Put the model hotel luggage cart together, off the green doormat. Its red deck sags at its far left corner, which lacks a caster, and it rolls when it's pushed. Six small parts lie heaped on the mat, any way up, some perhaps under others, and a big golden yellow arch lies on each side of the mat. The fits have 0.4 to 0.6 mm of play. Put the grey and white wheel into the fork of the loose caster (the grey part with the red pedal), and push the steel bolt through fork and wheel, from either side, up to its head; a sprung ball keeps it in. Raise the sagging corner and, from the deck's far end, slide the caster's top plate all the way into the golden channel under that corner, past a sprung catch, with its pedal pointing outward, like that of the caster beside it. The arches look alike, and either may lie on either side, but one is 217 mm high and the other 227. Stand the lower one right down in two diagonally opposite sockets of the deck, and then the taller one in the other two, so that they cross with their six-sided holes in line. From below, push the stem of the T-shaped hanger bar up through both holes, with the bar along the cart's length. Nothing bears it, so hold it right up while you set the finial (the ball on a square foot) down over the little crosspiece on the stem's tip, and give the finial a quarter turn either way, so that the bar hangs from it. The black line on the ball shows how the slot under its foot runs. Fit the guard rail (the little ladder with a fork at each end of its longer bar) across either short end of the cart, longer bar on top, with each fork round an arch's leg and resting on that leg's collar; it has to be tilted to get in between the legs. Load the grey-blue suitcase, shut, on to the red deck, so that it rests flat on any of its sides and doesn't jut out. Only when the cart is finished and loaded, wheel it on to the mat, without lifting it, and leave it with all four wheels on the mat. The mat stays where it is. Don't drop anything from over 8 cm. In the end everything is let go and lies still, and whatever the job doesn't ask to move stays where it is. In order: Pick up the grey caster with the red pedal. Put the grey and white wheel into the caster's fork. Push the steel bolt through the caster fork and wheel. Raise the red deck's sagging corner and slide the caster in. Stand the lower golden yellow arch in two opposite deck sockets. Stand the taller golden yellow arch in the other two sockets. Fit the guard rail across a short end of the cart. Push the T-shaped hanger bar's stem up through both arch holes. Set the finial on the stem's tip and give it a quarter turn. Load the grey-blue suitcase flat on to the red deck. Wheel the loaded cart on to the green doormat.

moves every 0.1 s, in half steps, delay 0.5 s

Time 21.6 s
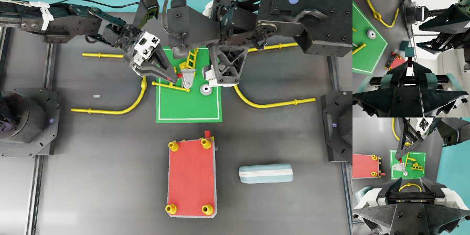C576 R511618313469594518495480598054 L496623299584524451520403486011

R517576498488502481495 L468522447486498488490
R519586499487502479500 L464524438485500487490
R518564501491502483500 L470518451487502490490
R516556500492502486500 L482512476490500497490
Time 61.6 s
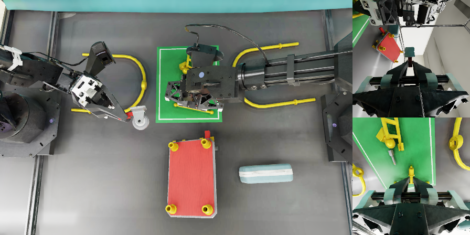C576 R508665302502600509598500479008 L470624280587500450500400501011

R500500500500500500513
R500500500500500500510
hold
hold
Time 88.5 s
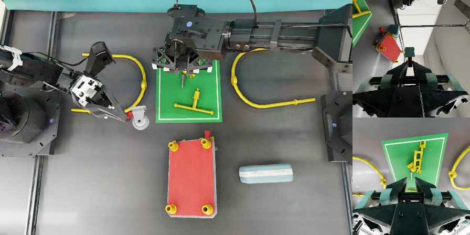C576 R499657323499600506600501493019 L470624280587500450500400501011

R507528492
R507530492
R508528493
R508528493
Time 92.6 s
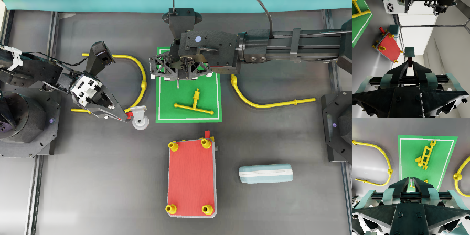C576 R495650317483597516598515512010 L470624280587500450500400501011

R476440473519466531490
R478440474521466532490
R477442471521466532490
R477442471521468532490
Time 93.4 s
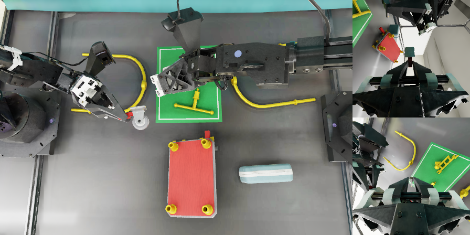C576 R490633307442580519573539556010 L470624280587500450500400501011

R478448467522468533490
R478448467524470534490
R479448468522472533490
R479450465524472534490
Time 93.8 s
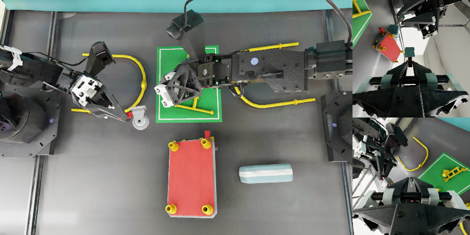C576 R487626302427567515554542573010 L470624280587500450500400501011

R480454463524472534490
R480454463524474534490
R480456463524474534490
R480458463524474534490
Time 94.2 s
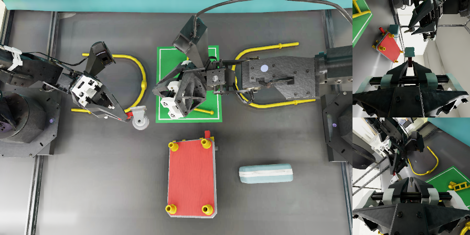C576 R484621297416553510535539585010 L470624280587500450500400501011

R480462463523476536490
R481474461524476534490
R481478461522478533490
R480482463522478533490
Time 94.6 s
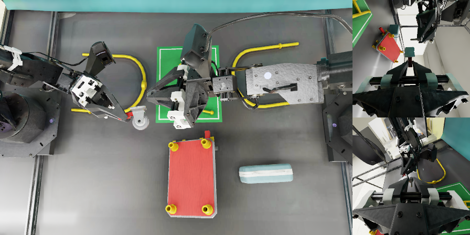C576 R482615291407536501513531594010 L470624280587500450500400501011

R480486466521480532490
R483492477514486524490
R488502489507492516490
R490508494504496509490
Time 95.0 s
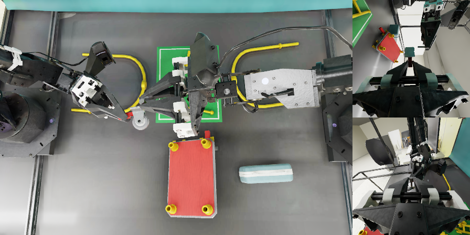C576 R479608285402516491494517598011 L470624280587500450500400501011

R490512497503498506490
R491516500
R491516500502500505490
R493516501
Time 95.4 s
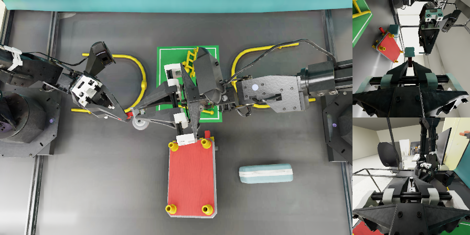C576 R477607279402502481481504598011 L470624280587500450500400501011

R494514499
R494510499
R496506500
R496504500
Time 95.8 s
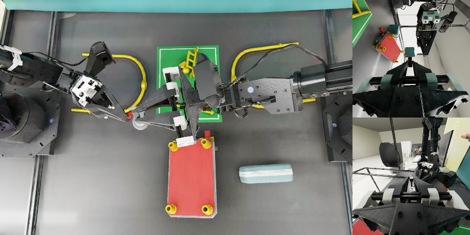C576 R477609279402500480480502598011 L470624280587500450500400501011

R496504500
R495504502
R497502501
R497500501
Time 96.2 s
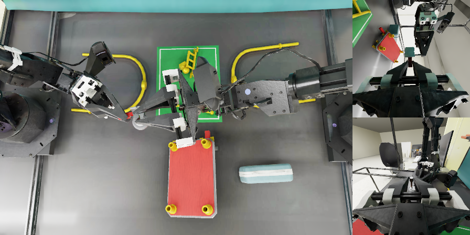C576 R477610278402499480479501598011 L470624280587500450500400501011

R497496501
hold
R497496501
R497496501
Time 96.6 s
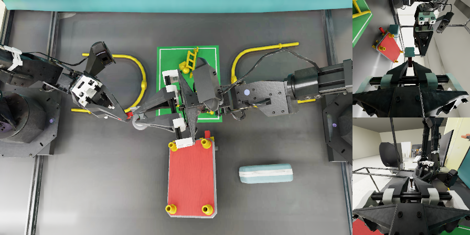C576 R476611279402499480480501598011 L470624280587500450500400501011

R497496501
R498496499
hold
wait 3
R499502502499500506490
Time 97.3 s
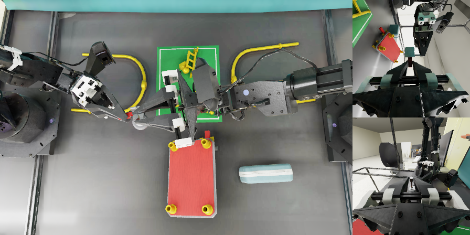C576 R476611279402499480480501598011 L470624280587500450500400501011

R498504508499500511490
R499504506500500509490
R501500507
R501500507
R500500509
R500502509
R501500507
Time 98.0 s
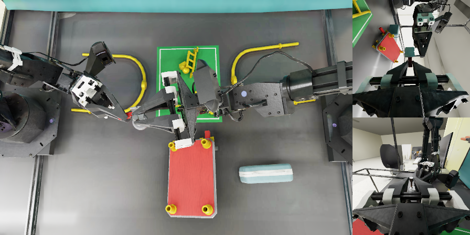C576 R476612278402494479479501598011 L470624280587500450500400501011

R501500507
R501500507
R500500504
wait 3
R501504498
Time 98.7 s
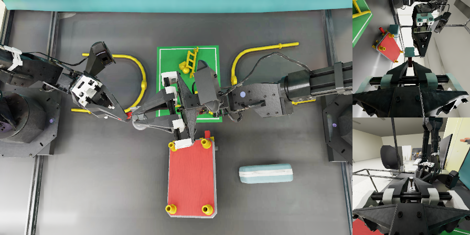C576 R476612278402494479479500598011 L470624280587500450500400501011

R501508498
R499510497500502500490
R499512497500504500490
R502512497498514499490
R502510492498524499490
R504516489498528496490
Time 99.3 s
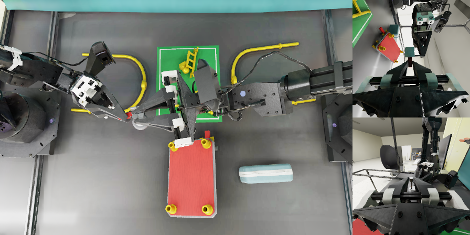C576 R476612279402493480479500598011 L470624280587500450500400501011

R505518487496530495490
R506518490496530495490
R505522491494530494490
R506520490496530495490
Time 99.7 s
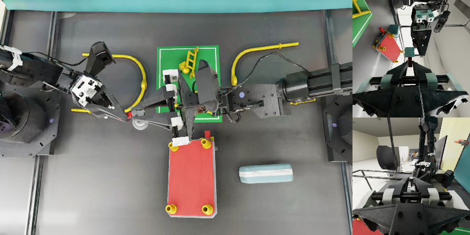C576 R475612281401492489489499599011 L470624280587500450500400501011

R503522490496530495490
R503522490496518495490
R501520489496506495490
R501522489
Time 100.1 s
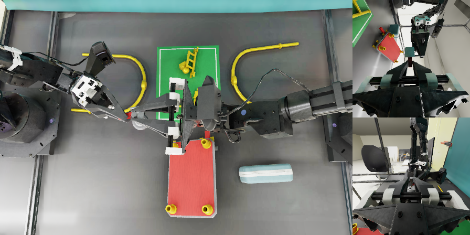C576 R475612280400492506506500600011 L470624280587500450501400501011

R501520489
R502520488
R501520487
R501520489
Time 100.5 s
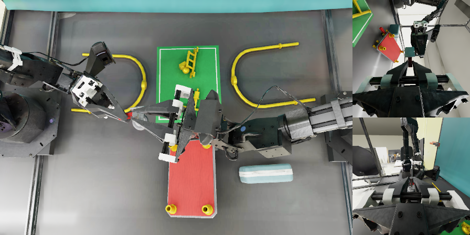C576 R475613280403492522522502598011 L470625280586500450501400501011

R501518489
R501516489
R501516489
R501516489
R501516489
R501518489
R501516489
R501518489
R501518489
R501518489
R501518489
R503514490500488496490
R503508490502480497490
R506508494503474495490
R507504499503472495490
R507502499503470495490
R506498497502470497490
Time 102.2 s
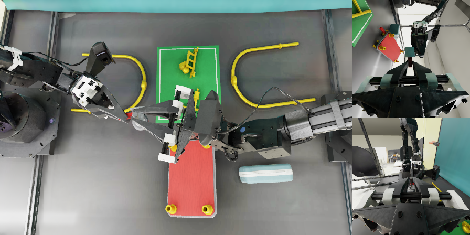C576 R475613280402491520520502598011 L470625279586500449501400501011

R508496498504472498490
R508490498503472499490
R507490499503472499490
R507486499503472499490
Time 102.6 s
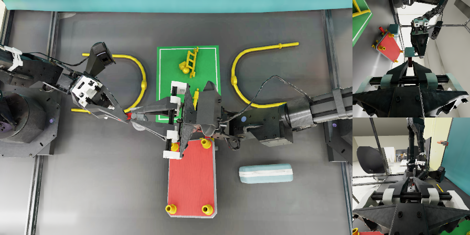C576 R475612279400492504504502600011 L470624279586500450500400502011

R506486501503482502490
R504488500503492502490
R502486501
R501486503
